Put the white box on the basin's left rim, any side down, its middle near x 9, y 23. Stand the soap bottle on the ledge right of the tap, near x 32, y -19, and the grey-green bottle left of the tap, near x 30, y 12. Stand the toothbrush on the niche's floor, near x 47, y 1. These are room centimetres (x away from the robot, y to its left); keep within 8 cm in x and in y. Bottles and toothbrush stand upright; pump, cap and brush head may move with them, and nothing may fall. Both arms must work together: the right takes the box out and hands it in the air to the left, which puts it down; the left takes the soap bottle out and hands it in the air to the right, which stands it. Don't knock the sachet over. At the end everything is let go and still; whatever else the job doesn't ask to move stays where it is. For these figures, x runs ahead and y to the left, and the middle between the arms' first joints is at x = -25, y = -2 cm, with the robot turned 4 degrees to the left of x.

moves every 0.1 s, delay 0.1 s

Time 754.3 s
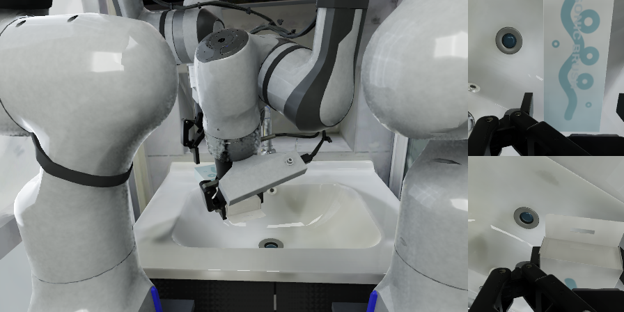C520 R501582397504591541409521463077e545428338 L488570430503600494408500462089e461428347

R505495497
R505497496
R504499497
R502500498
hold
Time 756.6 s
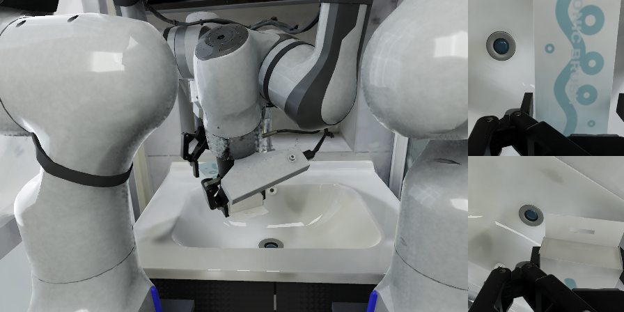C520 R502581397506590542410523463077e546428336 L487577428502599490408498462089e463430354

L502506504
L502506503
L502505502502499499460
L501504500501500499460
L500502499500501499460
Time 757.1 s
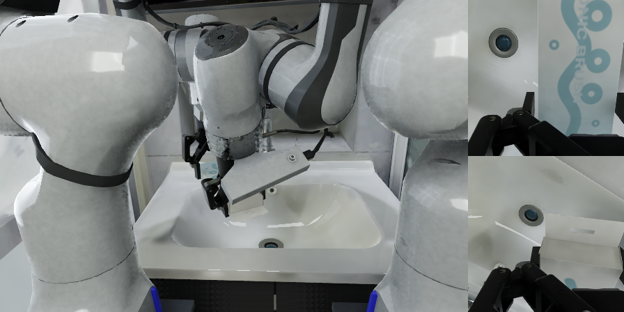C520 R502581397506590542410523463077e546428336 L487579429503600492408499460075e463430355

L500500499500501500460
L500500499500501500460
L500499499500501500460
L500499499500501500460
hold
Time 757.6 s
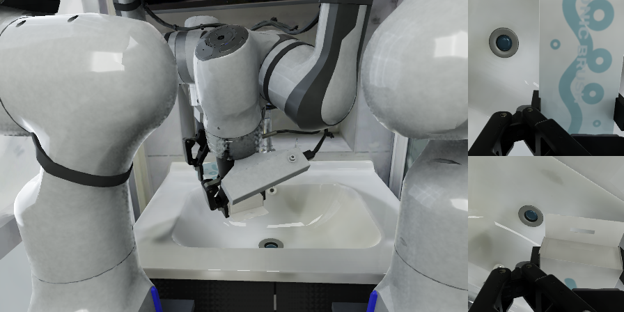C520 R502581397506591542410523463077e546428336 L487579429503600492408500460073e463430356

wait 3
R499499500500501501514
R499499500500501501513
R499499500500501501513
R500499499500501501506
R500500498
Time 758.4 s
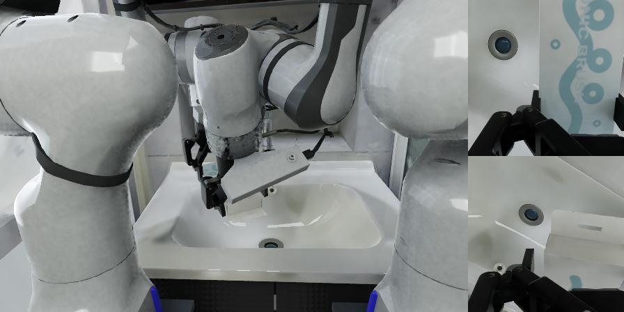C520 R502580397505590542410523463089e546428336 L487579429503600491407500462073e463430356

R500500497 L500498502
R500501497 L500498502
R501501498 L500498502
R501501498 L500498502
R501501498 L500498502
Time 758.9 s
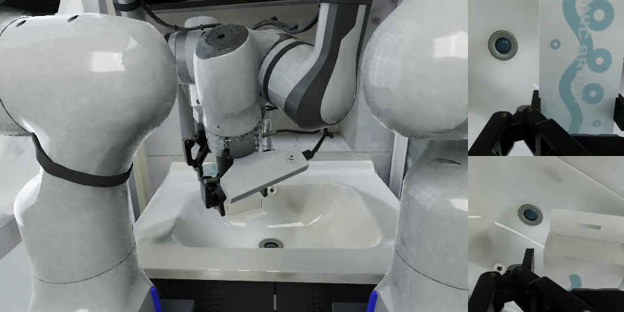C520 R502580397505591542409522464089e546428336 L487579429503600491407500462073e463430356

R501501498
R499490496 L501504501
R497479494 L503509502
R495468493 L503514502
R494460492 L504518503
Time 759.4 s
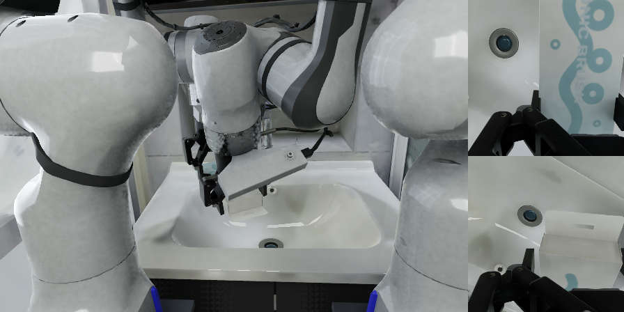C520 R501578397505591541408521465089e548427332 L487579429503600492408500461073e463430356

R509470502499498498500 L494520506499502500490
R526483513497499496500 L484519510499505500490
R535495518495500494500 L480516512499506500490
R540503524493501494500 L475514515499509500490
R541507527492501494500 L472513517499510500490
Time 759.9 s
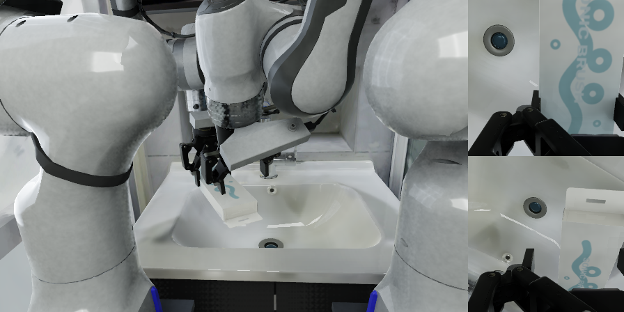C520 R504570400505592539409520465089e554426324 L484582430503600492407500462073e463431359

R542509530491500494500 L470513517499512500490
R533510525492500495500 L475512515499510500490
R532510528492499496500 L475513513499511500490
R531511531492499497500 L475513512499513500490
R535511535491499497500 L473513512499514501490
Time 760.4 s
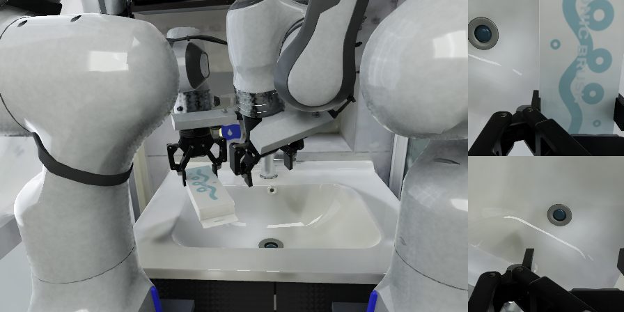C520 R517571408509594532409521465089e556426327 L476584434503600492404501471073e462432362

R528511531492499498500 L476512511499512501490
R529511532493498499500 L476512510499513501490
R529512533493497500500 L477512508499514501490
R534512537493497500500 L475513508499516501490
R529511532494497500500 L478512507499513501490
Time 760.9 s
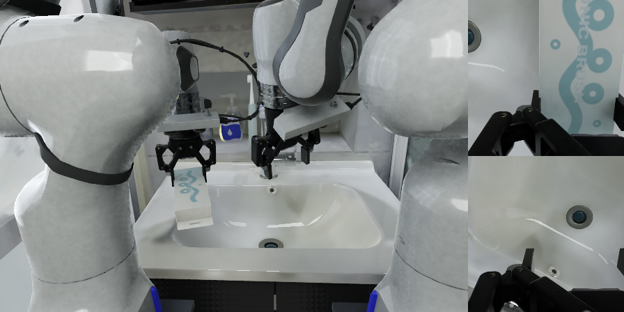C520 R528572418509597524408518464089e555427333 L469585436502600492402501483073e460433364

R530511533494496500500 L479513506499513500490
R530511534494495501500 L479514505499514500490
R532510536494495502500 L479515505499514500490
R533510538495494503500 L480516504498513501490
R531509536496493504500 L483517504498512501490
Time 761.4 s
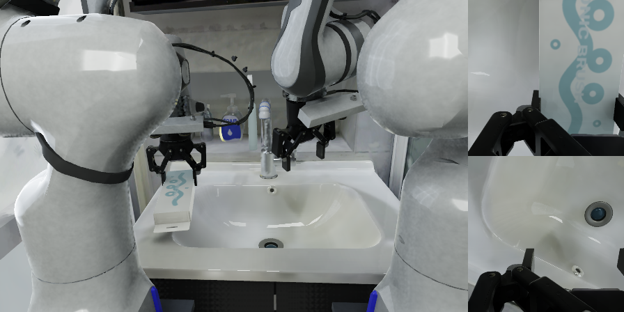C520 R539573429505598519409512461089e554428340 L463587436501600492400501495073e459434365

R527510533497493504500 L485517504499510501490
R520509525497494502500 L488516505499509501490
R514509521498494502500 L490515504499507500490
R509508518497494503500 L491515504498506500490
R507508516497495503500 L492514504499505500490
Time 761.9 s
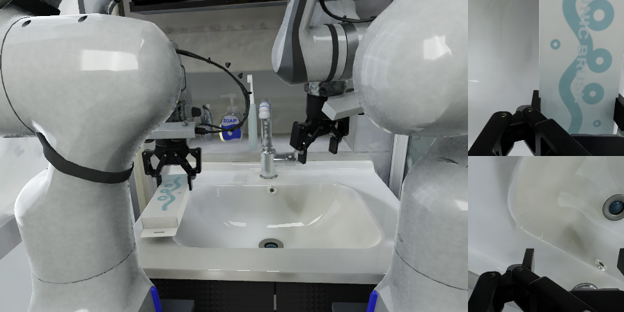C520 R548574438499598518410506457089e553429346 L460590436500600492400500502073e458435368

R506507514497495503500 L493514504499505500490
R505507512497495503500 L493514503499505500490
R503507510496495503500 L494514503498505500490
R503507510496496503500 L494513503498504500490
R502507510496496503500 L494513504499504500490
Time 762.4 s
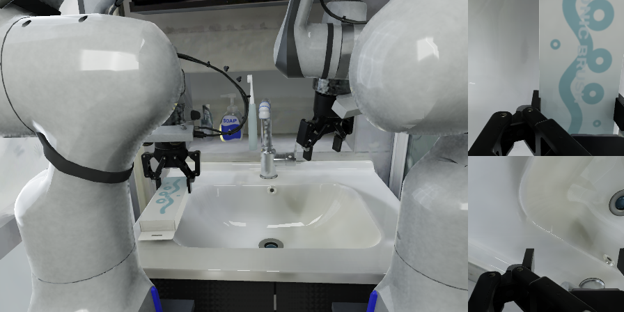C520 R552573442494598518411504454089e553430349 L460592436500600491400500503073e458436369

R501507508496496503500 L494512504499504500490
R498507506496496502500 L494511503499504500490
R497508504496497502500 L494510503499504500490
R495507502496497501500 L494509503499504500490
R495507502497498501500 L494509503499504500490
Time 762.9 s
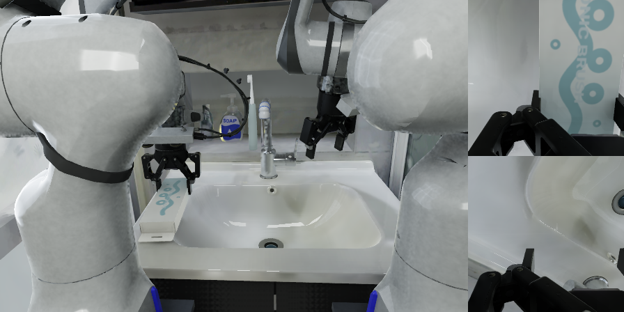C520 R553574444493598518412502452089e553431350 L460592437500600492400500504073e458436370

R495507502497498501500 L494509503498504500490
R496506502497498501500 L495508502499503500490
R498505502 L497507502
R500503502 L500504501
L501503501
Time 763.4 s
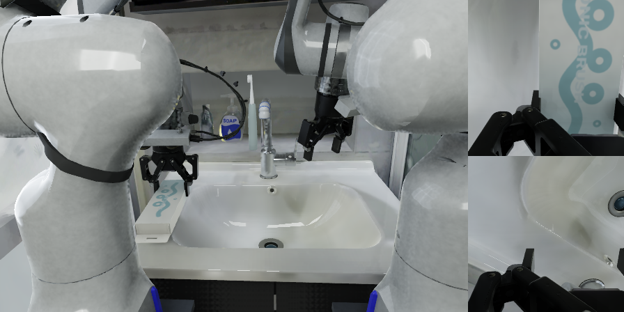C520 R552575444492599515413500451089e552432352 L458594437500600491400500506073e457437372

L501503501
L501503501
R499498498 L501503500
R500498498 L501503500
R500498498 L501503500
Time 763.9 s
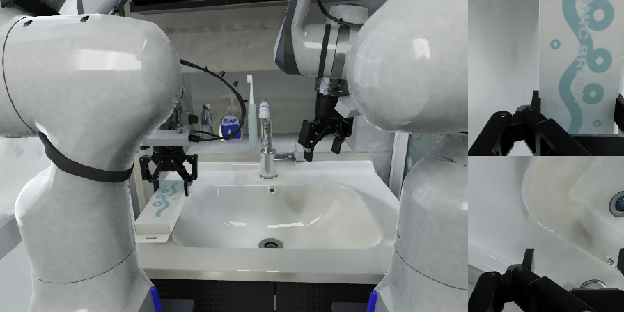C520 R552576445492599514413500450089e552432353 L458594437500600491400500507073e457437372

R500498498 L501503500
R500498498 L501503500
R500498498 L501503500
R500498498 L500502500
R500498498 L500501500
R500498498 L500501500499501500516
R500499498 L500501500499501500516
R500499498 L500501500499501500516
R500500497 L500500499499500500510
R500500498 L501498499
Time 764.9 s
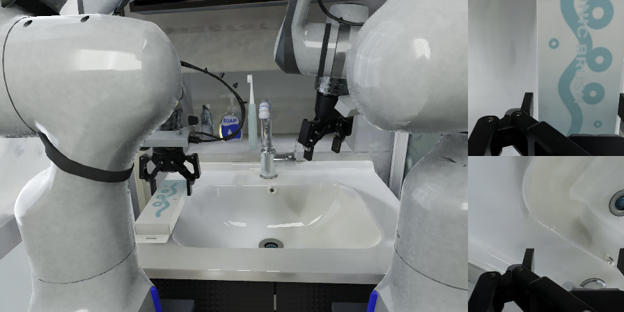C520 R552575445492599515413500450089e552432353 L457595437500600490400500508089e457438373

L501496498
L501495498
L501495497
L501495497
L501495497
L501495497
L501487498
L502479500501500500500
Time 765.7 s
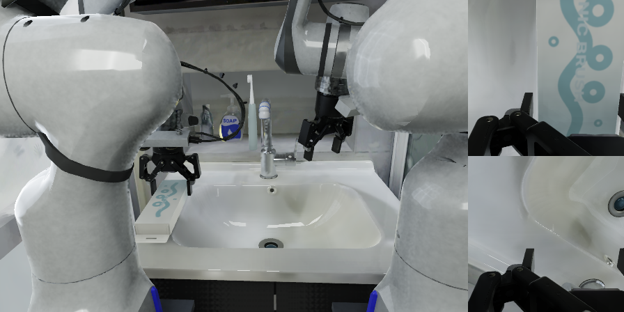C520 R552575444491599514413500450089e552432353 L457594438500600490400500508089e457438372

L505464507505502498500
L507451513509504496500
L512447518514507493500
L514448520517509490500
L515456521520510489491
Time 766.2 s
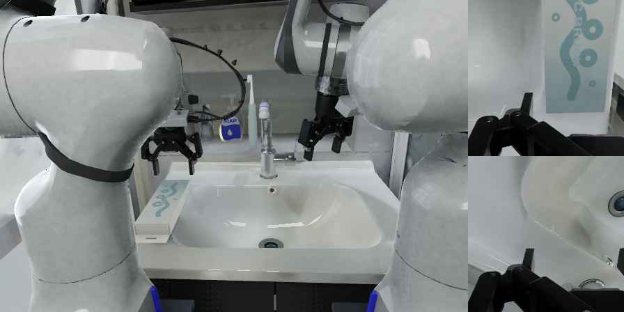C520 R552575444491599514413500450089e552432353 L460581444503600499401503512089e457433364

L514465523522510488491
L513473525523510489483
L513478528523509489490
L513481531523508490483
L514482534523507491491
